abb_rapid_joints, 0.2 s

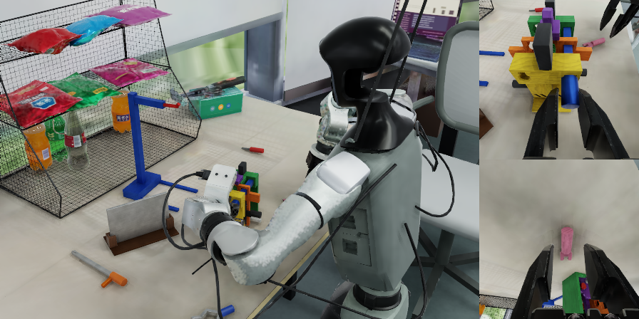R joints -31 -75 23 -36 -57 -74 47, 176 -155 42, 20 16 -97, -61 79 1, 33. L joints -32 73 -35 -15 -50 12 -44, 247 69 88, 16 -85 -50, -98 -20 2, 17. Camera -261 819 710, 48 -73 -49, -84 -55 0
T_ROB_R: MoveAbsJ [-31.4,-74.7,23.3,-35.8,-57.0,-73.8,47.3], vmax, fine, tool0;
T_ROB_R: g_MoveTo 33.4;
T_ROB_L: MoveAbsJ [-31.8,73.3,-35.3,-15.3,-50.1,12.0,-44.4], vmax, fine, tool0;
T_ROB_L: g_MoveTo 16.8;

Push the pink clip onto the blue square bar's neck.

T_ROB_R: MoveAbsJ [-30.5,-71.0,24.5,-34.4,-62.2,-74.9,46.0], vmax, fine, tool0;
T_ROB_R: g_MoveTo 32.7;
T_ROB_L: g_MoveTo 0.0;
